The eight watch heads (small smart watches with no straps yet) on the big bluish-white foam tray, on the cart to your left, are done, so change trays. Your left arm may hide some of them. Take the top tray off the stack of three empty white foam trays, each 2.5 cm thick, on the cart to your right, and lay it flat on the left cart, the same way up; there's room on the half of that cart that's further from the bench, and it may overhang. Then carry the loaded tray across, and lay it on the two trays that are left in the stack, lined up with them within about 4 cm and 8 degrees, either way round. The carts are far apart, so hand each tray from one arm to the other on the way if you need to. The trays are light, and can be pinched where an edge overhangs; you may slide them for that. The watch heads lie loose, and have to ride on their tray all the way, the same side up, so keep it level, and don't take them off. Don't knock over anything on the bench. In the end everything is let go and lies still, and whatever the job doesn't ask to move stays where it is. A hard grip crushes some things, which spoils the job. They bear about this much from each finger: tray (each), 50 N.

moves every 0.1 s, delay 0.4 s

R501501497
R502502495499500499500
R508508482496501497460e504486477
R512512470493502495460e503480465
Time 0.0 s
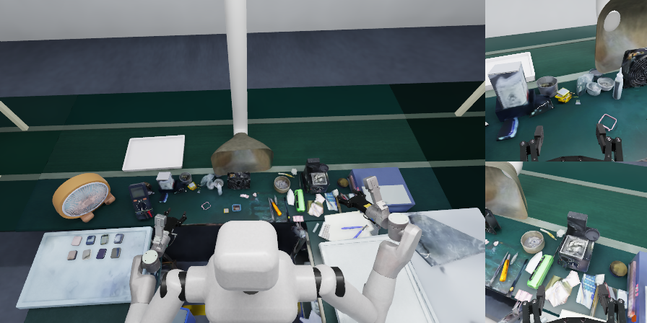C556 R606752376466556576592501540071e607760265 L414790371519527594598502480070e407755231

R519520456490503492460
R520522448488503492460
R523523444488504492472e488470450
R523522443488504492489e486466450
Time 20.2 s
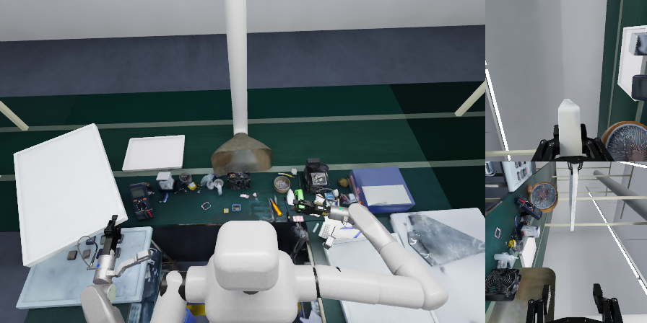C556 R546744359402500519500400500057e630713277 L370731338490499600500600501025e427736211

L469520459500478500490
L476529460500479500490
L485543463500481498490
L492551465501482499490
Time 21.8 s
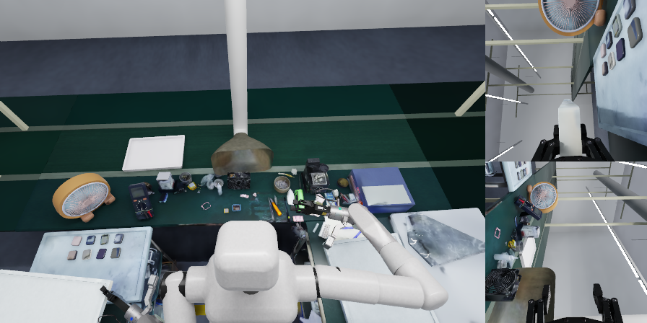C556 R546744359402500519500400500057e630713277 L354787282414499550499600501025e458737210

L523521471499496499490e495497498
L518516479e491496497
L511508490498500500490
L506505494
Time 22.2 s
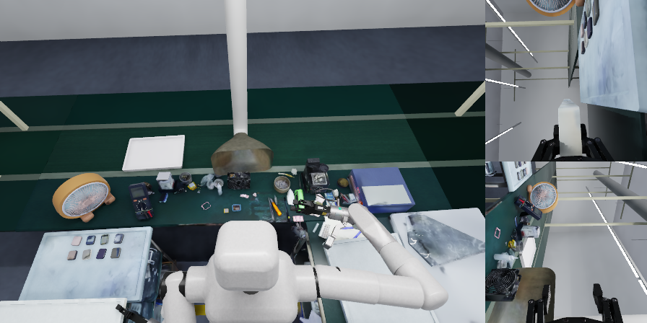C556 R546744359402500519500400500057e630713277 L367802267409499541499600501025e458737210

L503502498e489498498
L502502500e488497498
L501502502
hold
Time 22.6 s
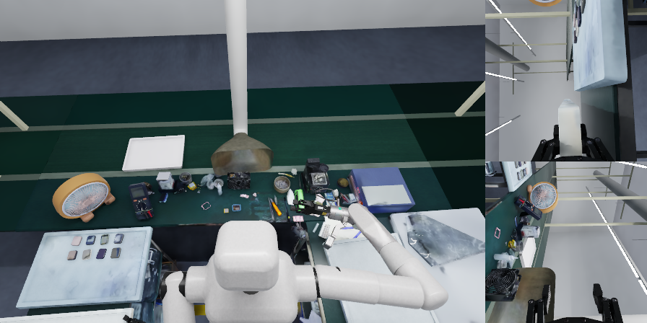C556 R546744359402500519500400500057e630713277 L373807260407500538500600501025e457736210

hold
hold
hold
hold
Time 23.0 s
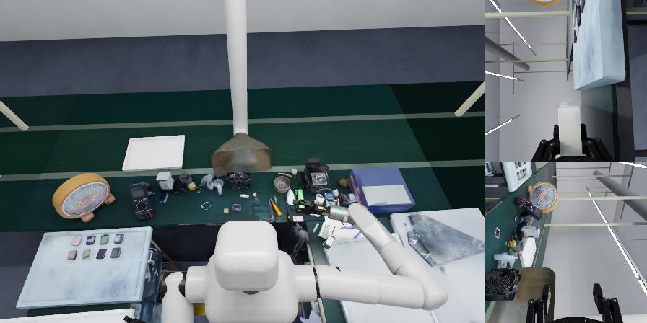C556 R546744359402500519500400500057e630713277 L373808259407500538500600500025e454736209

hold
L501501503
L502503505
L502510505
L502515504500501500490e485511503
L501519503e483514504
L500522503
L500520501
L500517501
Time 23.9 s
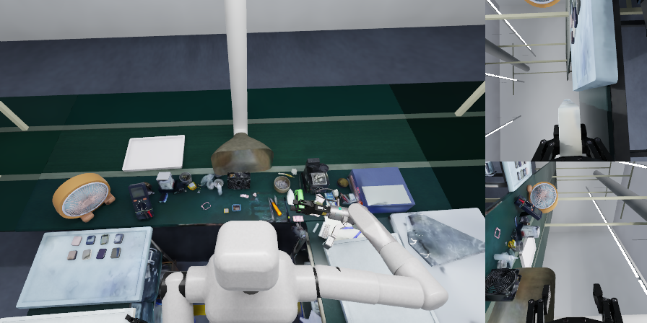C556 R546744359402500519500400500057e630713277 L374810260407500538500600500025e453738210

L500512501
L500508501
L500504501
hold
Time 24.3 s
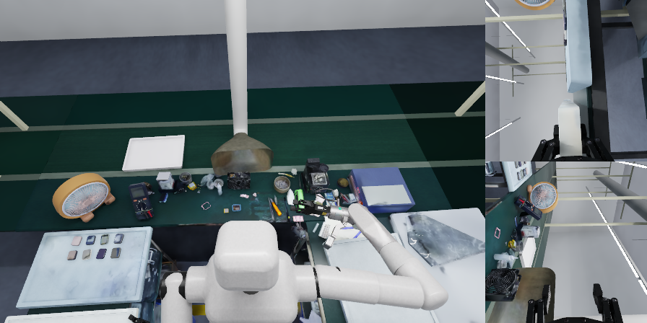C556 R546744359402500519500400500057e630713277 L374818261408500539500600499025e449743212

L500500501501500499534
L500500501501500499534
L500501500501500500528
L500501500500500500509
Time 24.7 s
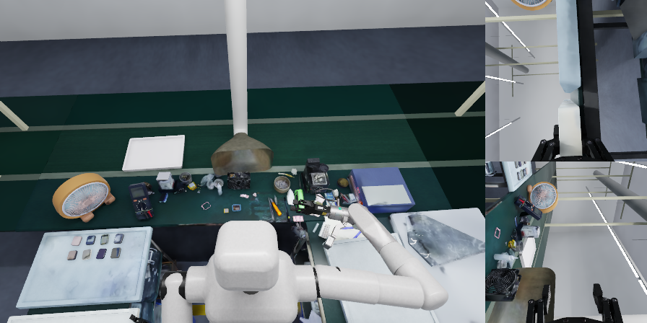C556 R546744359402500519500400500057e630713277 L374820261408500539500600499025e449746213

hold
hold
hold
hold
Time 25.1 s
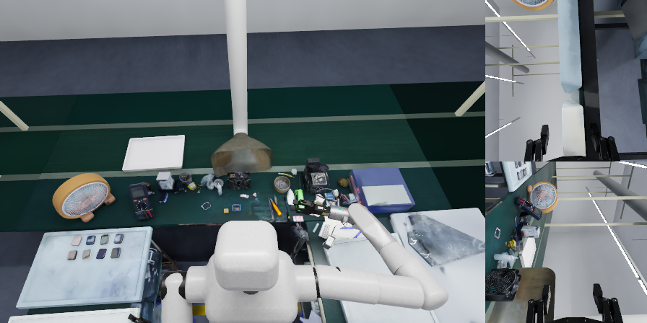C556 R546744359402500519500400500057e630713277 L374820261408500539500600500056e449746213

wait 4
L502500501500500499500
L504500503
L512499508499500496500
L520498512497500493500
L523496515498500493500
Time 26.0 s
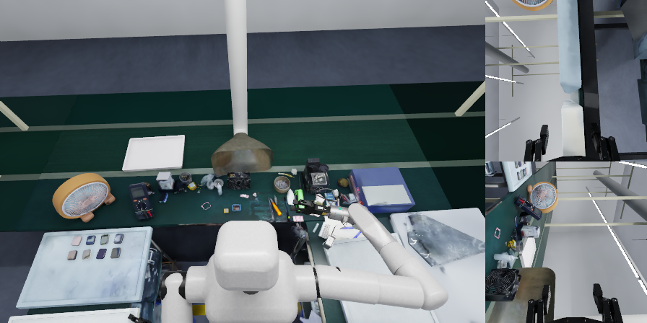C556 R546744359402500519500400500057e630713277 L374820261408500539500600499057e449746213

L522496515498500494500e496489495
L521498522499500497500e494500500
L520499530501502500500
L515500541503502502500
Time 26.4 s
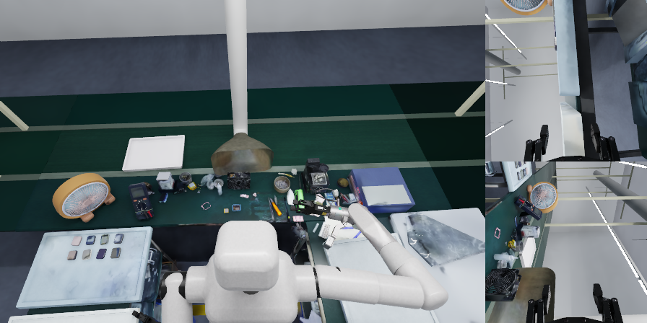C556 R546744359402500519500400500057e630713277 L379820265408507539506600497057e450743212

L510501548503501504500
L504501554503500504500
L500502554503500503500e489535521
L497501553504501503500e486533522
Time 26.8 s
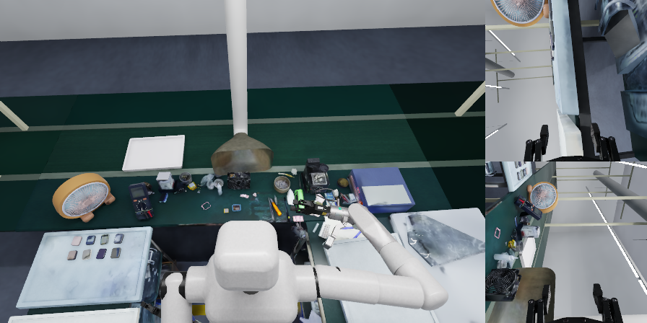C556 R546744359402500519500400500057e630713277 L386819274409510539509599495057e450744212

L497500552503502503500
L497500542502501502500
L497500533502501502500
L498500519
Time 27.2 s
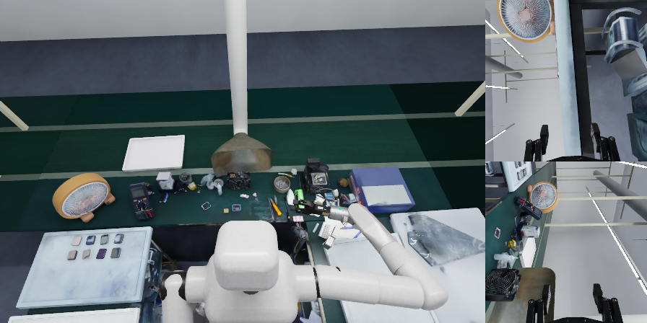C556 R546744359402500519500400500057e630713277 L387820294408505540504600497057e448756219

L499500510
L500500504
L500499502
L501499501
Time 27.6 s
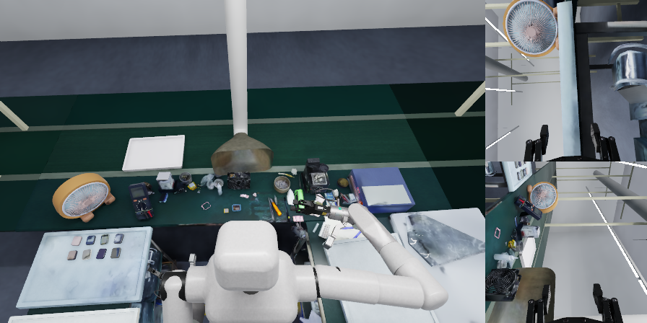C556 R546744359402500519500400500057e630713277 L385821309409501541501600499057e445764226

hold
hold
hold
L498500502
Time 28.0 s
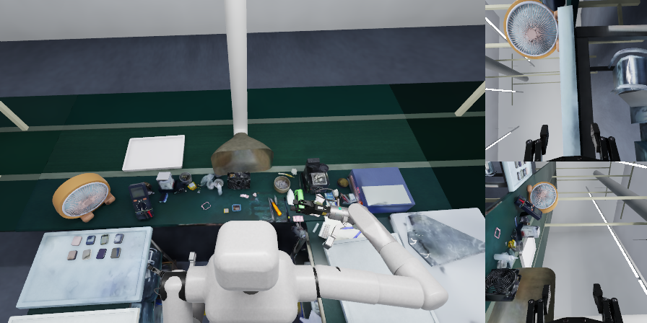C556 R546744359402500519500400500057e630713277 L384821310409501541500600499057e444766227

L496500502
L487500505
L480500507
L476500508501499501500
L475500508
L478500507
L482499506
L490500504
